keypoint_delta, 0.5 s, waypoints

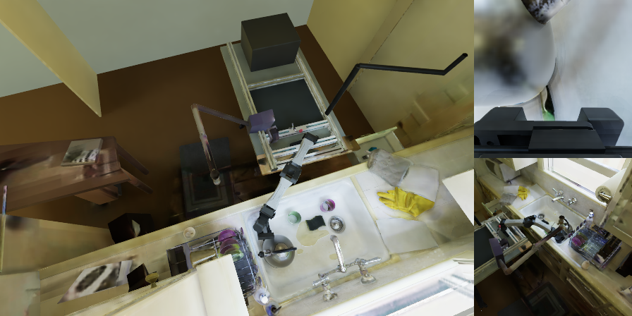R 153 1468 110, 0 85 -52, -100 -3 -6, 29. Camera 1313, 0 93 38, 100 0 0

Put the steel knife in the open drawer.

R501506501488502501511502502
